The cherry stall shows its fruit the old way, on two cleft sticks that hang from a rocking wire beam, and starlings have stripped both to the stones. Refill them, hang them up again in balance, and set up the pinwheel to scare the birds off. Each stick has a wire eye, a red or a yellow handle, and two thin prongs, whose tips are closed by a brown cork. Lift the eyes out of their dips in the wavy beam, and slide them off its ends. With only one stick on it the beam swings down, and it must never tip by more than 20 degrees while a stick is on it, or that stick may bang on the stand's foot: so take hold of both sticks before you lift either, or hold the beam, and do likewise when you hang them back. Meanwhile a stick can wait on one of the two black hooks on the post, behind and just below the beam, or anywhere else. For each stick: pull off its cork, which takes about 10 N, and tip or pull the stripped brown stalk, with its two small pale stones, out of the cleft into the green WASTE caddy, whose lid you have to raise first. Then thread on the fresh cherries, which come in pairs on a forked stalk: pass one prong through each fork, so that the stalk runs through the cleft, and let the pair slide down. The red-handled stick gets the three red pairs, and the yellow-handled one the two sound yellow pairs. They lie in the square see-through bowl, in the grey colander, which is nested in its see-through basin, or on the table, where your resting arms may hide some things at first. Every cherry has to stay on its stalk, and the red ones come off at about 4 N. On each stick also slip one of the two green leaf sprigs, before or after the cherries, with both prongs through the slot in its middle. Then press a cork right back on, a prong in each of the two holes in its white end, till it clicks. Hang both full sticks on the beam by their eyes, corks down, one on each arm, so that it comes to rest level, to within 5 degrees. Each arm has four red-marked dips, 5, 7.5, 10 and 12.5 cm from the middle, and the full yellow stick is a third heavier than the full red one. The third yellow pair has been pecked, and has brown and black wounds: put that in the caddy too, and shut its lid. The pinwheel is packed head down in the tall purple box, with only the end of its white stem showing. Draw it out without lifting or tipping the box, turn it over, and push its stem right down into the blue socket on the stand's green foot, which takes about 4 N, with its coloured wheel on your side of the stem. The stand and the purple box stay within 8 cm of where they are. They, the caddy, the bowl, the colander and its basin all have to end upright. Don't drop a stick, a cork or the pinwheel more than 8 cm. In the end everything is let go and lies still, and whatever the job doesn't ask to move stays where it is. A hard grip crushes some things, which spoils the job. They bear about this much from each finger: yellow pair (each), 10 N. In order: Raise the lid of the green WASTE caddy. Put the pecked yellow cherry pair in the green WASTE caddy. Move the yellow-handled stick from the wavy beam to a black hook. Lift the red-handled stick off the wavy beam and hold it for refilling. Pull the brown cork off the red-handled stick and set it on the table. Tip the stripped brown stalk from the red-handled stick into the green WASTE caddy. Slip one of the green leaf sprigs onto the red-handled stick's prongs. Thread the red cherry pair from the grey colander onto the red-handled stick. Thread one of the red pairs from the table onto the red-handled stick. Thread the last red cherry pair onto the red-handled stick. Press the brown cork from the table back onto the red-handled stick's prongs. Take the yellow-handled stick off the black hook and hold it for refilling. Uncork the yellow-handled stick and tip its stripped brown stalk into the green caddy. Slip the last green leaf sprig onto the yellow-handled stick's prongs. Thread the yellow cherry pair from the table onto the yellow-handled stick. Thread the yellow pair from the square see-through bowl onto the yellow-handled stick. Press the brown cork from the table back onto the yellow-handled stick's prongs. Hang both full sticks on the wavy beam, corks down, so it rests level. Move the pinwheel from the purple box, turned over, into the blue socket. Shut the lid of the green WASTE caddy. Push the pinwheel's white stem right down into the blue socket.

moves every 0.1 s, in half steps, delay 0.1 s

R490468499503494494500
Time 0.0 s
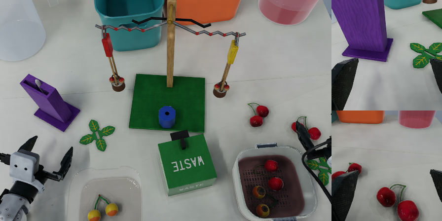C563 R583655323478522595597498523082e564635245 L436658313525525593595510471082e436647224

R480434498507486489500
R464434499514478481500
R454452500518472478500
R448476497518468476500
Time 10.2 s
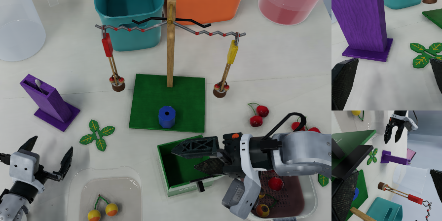C563 R509622290415551509449414506082e571597251 L436658313525525593595510471082e436647224

hold
R504498502
R504500504
R504500504
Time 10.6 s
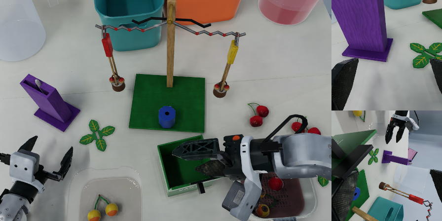C563 R510622290415552510449414506082e571597250 L436658313525525593595510471082e436647224

R502500504
R502500502
R527486509496504496500
R555474515495508491500
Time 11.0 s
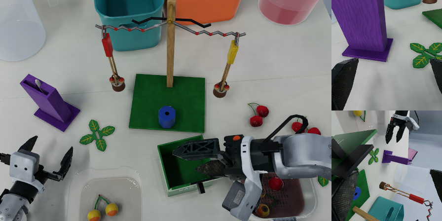C563 R511622290415552510448415507082e571596249 L436658313525525593595510471082e436647224

R565466518495510491500
R565496510488516483493
R564522504482522474493
R566540500481526468491
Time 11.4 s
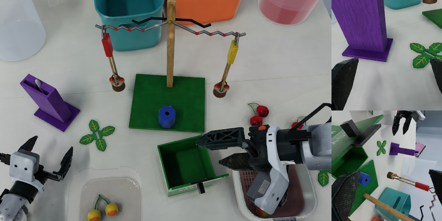C563 R522620292422562514440421516076e571594247 L436658313525525593595510471082e436647224

R566544502479528468494
R566548500479528468492
R564546500477528468494
R560546497477528466492
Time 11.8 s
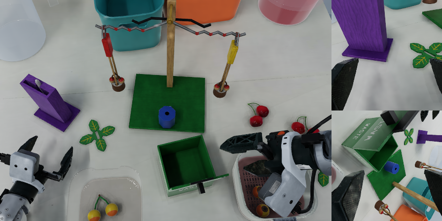C563 R534627292439577517430437535067e571592243 L436658313525525593595510471082e436647224

R555544495477528466494
R551544493479530464492
R549544490479530464495
R545544488479530462492
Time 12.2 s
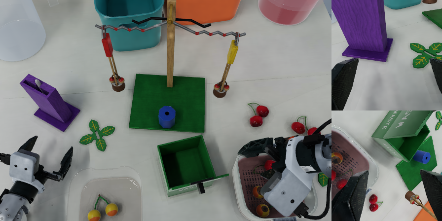C563 R543633290458589515427457553057e571590241 L436658313525525593595510471082e436647224

R541542488479528464494
R535540487479528462492
R533538487479528462495
R531542487479528462492
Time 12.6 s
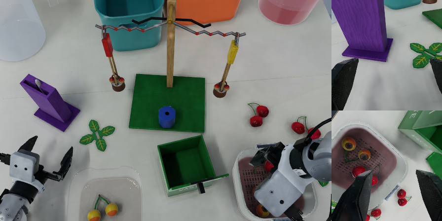C563 R548639287479598507430480569048e570590241 L436658313525525593595510471082e436647224

R533544487481530464494
R527548492486522473494
R518544498494514481500
R514540499497506488500
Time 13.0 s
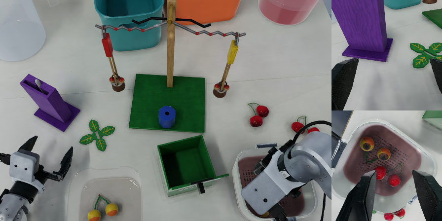C563 R551646284494600499438497578040e571592243 L436658313525525593595510471082e436647224

R512534499499504490500
R510528499499504492500
R508522501499504494500
R508520501
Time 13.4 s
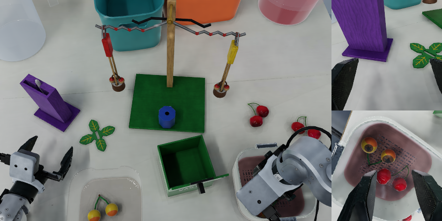C563 R552651284498600498440500580040e571593245 L436658313525525593595510471082e436647224

R508520501
R508522499501502494500
R508518499499502494500
R506512501
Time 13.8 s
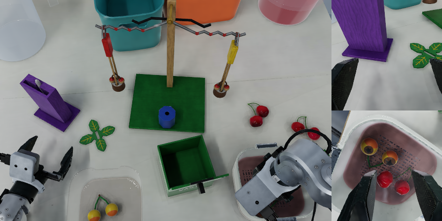C563 R552654284499600498441501581040e571594246 L436658313525525593595510471082e436647224

R506508501
R508504501
R508504501
R506504501
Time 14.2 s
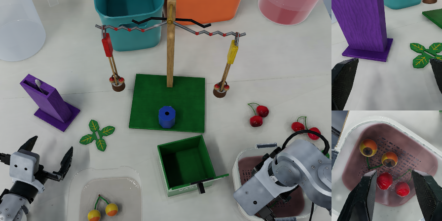C563 R552654284499600498441501581040e572595246 L436658313525525593595510471082e436647224

R506504501
R506502499
hold
hold
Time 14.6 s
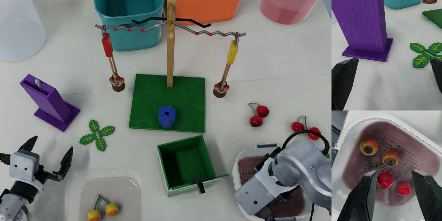C563 R553655284500600497441502581040e572596246 L436658313525525593595510471082e436647224

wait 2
R504530500
R508560501
R508562503
R508554505
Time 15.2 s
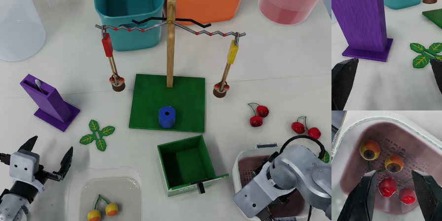C563 R554662283500600496441503581040e572598248 L436658313525525593595510471082e436647224

R504552504
R500538502502500500495
R500516502502500500495
R500502502502500500494
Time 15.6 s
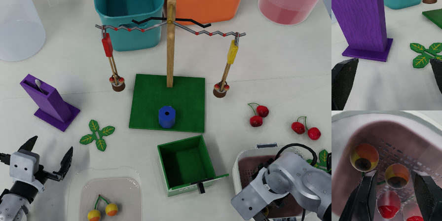C563 R554669283501600497441503581036e572601249 L436658313525525593595510471082e436647224

R498500502502498500494
R498500502500498500494
R498500500500500500494
R498500500500500500495
